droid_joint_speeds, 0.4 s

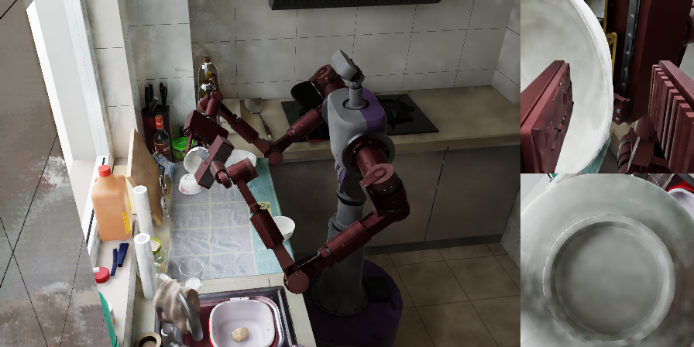R joints 150 -101 -81 -82 53 100 91, 562 -6 293, 26 90 -34, -76 -2 -64, 90. L joints 22 73 -52 -95 -89 60 -31, 531 39 338, 17 -96 -24, -55 -29 78, 30. Camera 511 1558 1278, -9 -82 -56, -99 11 0

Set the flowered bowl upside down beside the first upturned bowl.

[0.26, 0.34, -0.37, 0.22, 0.04, 0.23, -0.33, 0.47, -0.18, -0.27, 0.14, -0.37, 0.16, 0.34, -0.62, 0.67]
